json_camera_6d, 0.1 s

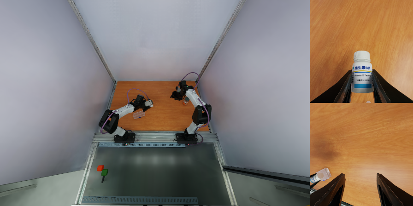R 192 -54 957, -40 24 88, 89 33 32, 47. L -56 35 969, 61 8 79, 38 84 -38, 27. Camera 967, 0 -50 -86
{"right": {"position": [0.192, -0.054, 0.957], "rotation": [0.210, -0.914, 0.347, 0.890, 0.326, 0.319], "gripper": 0.047}, "left": {"position": [-0.056, 0.035, 0.969], "rotation": [0.695, -0.533, -0.483, 0.378, 0.842, -0.385], "gripper": 0.027}}

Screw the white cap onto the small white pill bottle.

{"right": {"position": [0.153, -0.050, 0.945], "rotation": [0.184, -0.867, 0.462, 0.813, 0.399, 0.425], "gripper": 0.046}, "left": {"position": [-0.038, 0.016, 0.953], "rotation": [0.514, -0.541, -0.665, 0.358, 0.840, -0.406], "gripper": 0.000}}
